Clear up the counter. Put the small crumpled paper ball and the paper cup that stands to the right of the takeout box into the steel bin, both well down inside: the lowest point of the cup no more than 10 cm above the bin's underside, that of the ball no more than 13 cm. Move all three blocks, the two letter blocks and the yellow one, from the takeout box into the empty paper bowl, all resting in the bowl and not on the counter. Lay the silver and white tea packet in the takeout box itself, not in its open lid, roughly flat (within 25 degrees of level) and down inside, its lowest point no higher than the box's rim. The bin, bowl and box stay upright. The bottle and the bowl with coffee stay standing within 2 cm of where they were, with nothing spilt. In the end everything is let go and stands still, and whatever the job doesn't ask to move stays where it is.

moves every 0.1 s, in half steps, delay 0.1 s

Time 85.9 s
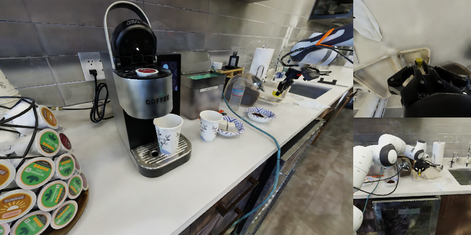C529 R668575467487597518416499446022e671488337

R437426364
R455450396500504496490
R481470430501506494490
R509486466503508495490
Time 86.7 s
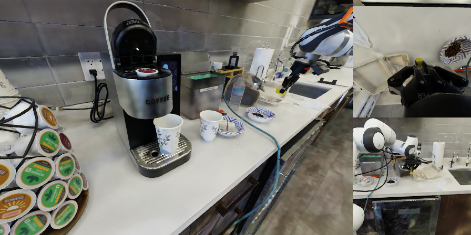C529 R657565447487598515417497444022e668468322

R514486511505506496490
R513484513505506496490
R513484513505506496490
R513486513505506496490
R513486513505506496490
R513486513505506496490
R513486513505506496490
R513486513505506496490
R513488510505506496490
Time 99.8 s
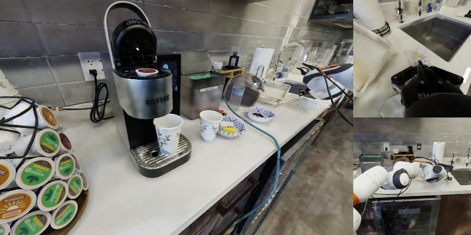C529 R733586501510560579599500488000e686528347

R494482510
R495484509
R493488508
R493488508
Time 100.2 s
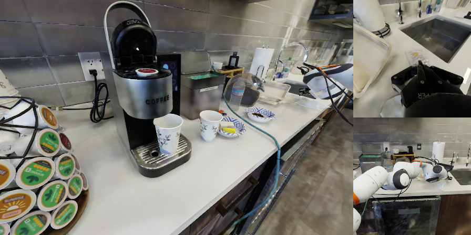C529 R733585501510559580599500488000e687529347

R493488508
R493488508
R493488508
R493488508
R494490506
R495496504
R495500501
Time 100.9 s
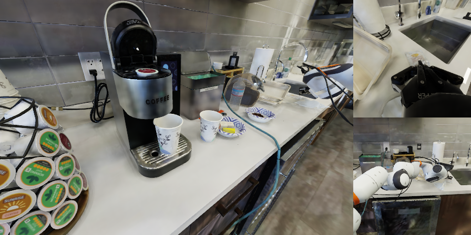C529 R733584502510559580599500487000e687529347

R495502501
R496502500
R496500500
hold
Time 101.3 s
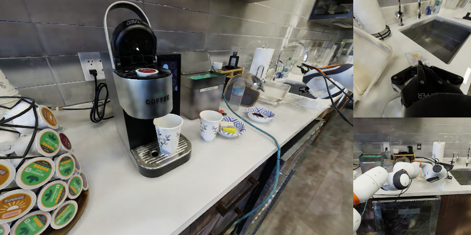C529 R733584502510559580599500487000e687529347

hold
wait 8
R501510498
R502518501503500499500
R502528501504498500500
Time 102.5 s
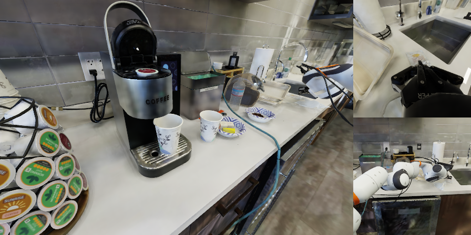C529 R732584502510559580599500487000e687530347

R503532502507498500500
R504526505510498499500
R505518508511498497500
R505512508513498498500
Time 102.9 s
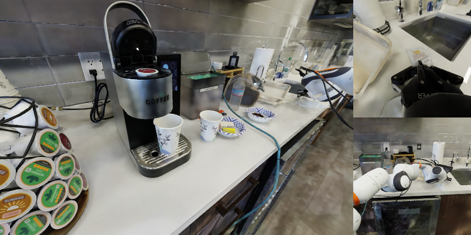C529 R732589501509560579599501488000e687532347

R505508508511498497500
R505508508510498499500
R505510508510498499500
R506512506508498498500
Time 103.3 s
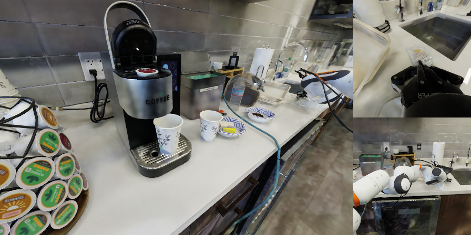C529 R732591502509559581599500488000e688536347

R505512503507500500500
R506512501507500500500
R504512500
R504512500
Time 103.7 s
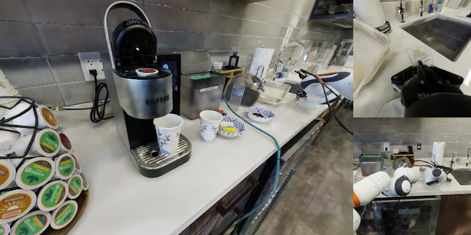C529 R732591503509557581599500489000e689538346

R505512499
R505512499
R504512498
R504512498
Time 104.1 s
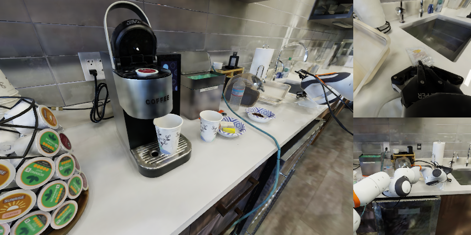C529 R732591503509557582599500489000e690539346

R504512498
R504512498
R504512498
R504512498
R504512498
R504512498
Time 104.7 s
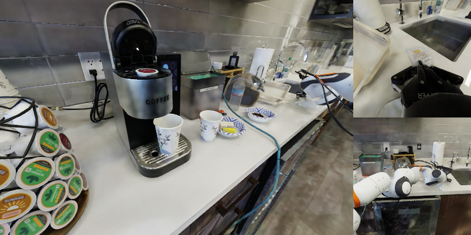C529 R732591503509555583599501488000e690540346

R504512498
R502512497
R502512497
R502512497
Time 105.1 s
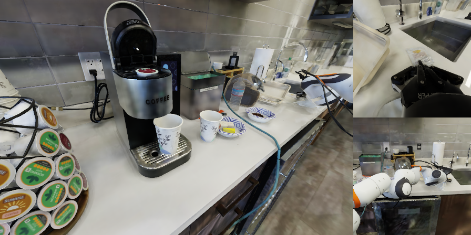C529 R732591503509555583599501488000e690541346

R502512497
R502512497
R502512497
R503512495
